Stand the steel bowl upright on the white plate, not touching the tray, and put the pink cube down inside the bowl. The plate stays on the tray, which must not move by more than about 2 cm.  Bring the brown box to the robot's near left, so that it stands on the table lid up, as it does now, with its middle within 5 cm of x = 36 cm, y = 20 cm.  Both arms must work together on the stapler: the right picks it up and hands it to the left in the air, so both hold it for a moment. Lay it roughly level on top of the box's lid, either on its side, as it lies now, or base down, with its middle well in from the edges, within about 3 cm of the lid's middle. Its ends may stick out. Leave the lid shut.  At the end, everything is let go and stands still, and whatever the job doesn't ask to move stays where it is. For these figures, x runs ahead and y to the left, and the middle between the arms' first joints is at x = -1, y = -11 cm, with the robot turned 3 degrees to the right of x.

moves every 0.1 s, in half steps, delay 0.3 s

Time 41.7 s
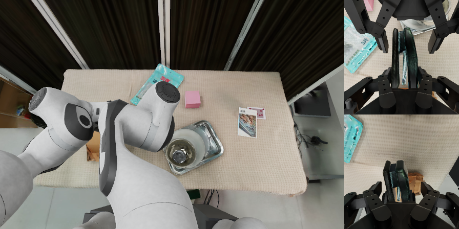C569 R462681302457590497505499400075e512566204 L451683304543590504508501400046e432554209

R517466506 L494502491
R535444506 L477506490
R549430500 L461510488
R565428491 L438514486
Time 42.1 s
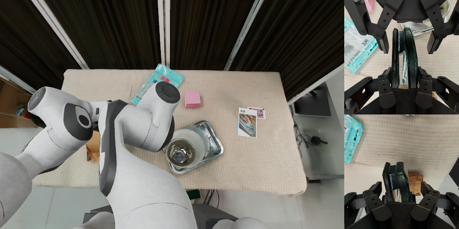C569 R463681303458591498504500400075e513566204 L451682304543590504507501400046e432554208

R574432486494496502500 L420516482
R566450482493496503500 L422516483497504503490
R565470481491492499500 L415520482
R565486481491490495500 L409522482497506503490
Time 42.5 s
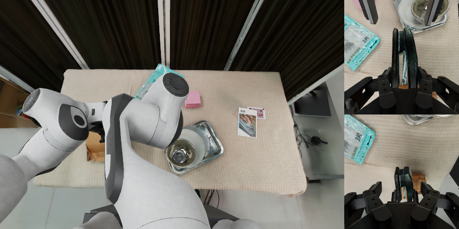C569 R470671306459591501503503400075e516564200 L447683303544590505508502400046e432554208

R564494481493488494500 L409524482496506501490
R564508481496484489466 L403532482496504501490
R565522481496480484466 L402538485496504501490
R555526481495480483469 L414536489496504501490
